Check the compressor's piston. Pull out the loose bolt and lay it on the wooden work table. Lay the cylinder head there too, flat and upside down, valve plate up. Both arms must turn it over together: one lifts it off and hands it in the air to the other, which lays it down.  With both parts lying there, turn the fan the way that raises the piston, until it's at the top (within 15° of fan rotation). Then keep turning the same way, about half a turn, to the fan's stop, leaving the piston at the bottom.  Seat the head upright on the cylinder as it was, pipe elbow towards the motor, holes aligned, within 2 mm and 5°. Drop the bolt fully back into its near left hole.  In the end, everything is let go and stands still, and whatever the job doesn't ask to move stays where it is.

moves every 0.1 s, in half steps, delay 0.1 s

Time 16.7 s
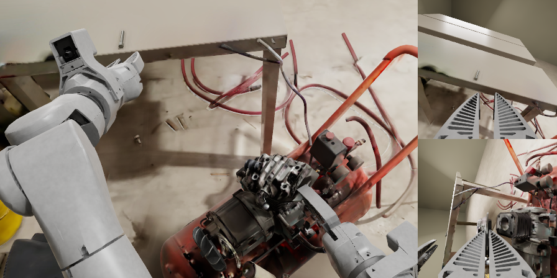C559 R530656313463544582535588469004e581622160 L450625369499553585595473518030e476599224

R502436510480456469496 L550506443503496473500e536530456
R504440511484456469496 L548508442501496473500e532528455
R504444511487456466496 L541510441501494475500
R500450508491456463496 L546508442501494473500
R502448510495458462496 L540516437499496474500
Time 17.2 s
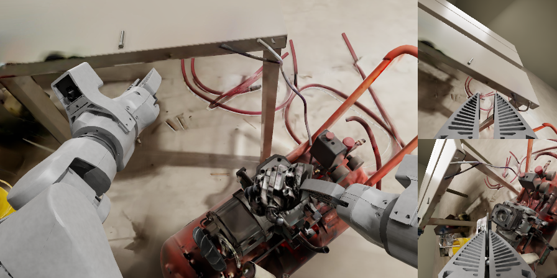C559 R530648311453570553570567474004e593607190 L461623356507548587584450520030e483606213

R498450509497456462496e512388604 L536516436497496476500
R497452507499456464496e505380595 L534516436497496476500
R511446516505456464496 L537516438497496476500
R500450512508454468496 L532520436497494476500
R493462504510450469496 L531518439497494476500
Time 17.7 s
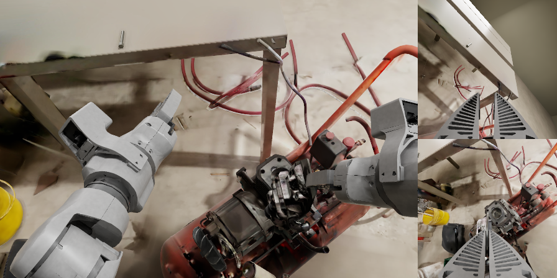C559 R531641311463587534592538505004e593582213 L473623342516545588569431523030e481616198

R492468502513450471496e483414538 L529518439495496476500
R491472498515450473496e493422528 L531514441497496476500
R499464506517450472496 L533512442497496476500e480524422
R496470499517450474496 L533516440495496476500
R489474494516450476496 L531516441495494476500
